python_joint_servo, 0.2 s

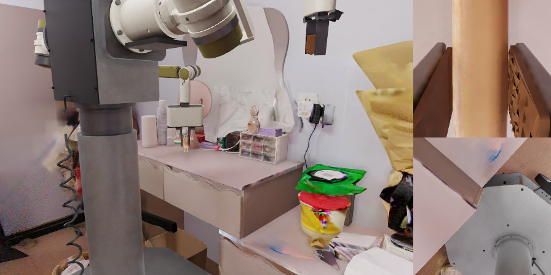R joints 39 25 -113 -63 -107 -74, 376 -413 410, 13 7 -99, -78 -60 -14, 84. L joints 11 73 -89 110 -93 55, 433 156 70, 12 16 -98, 80 -60 0, 22. Camera -362 -719 322, 72 67 -19, 68 -73 0
right.servo_j([0.678, 0.436, -1.972, -1.103, -1.871, -1.294])
right.gripper.move(0.084)
left.servo_j([0.192, 1.274, -1.554, 1.918, -1.630, 0.952])
left.gripper.move(0.022)

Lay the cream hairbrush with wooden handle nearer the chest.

right.servo_j([0.584, 0.489, -2.005, -1.192, -1.760, -0.912])
left.servo_j([0.199, 1.412, -1.403, 1.912, -1.640, 0.861])
left.gripper.move(0.001)
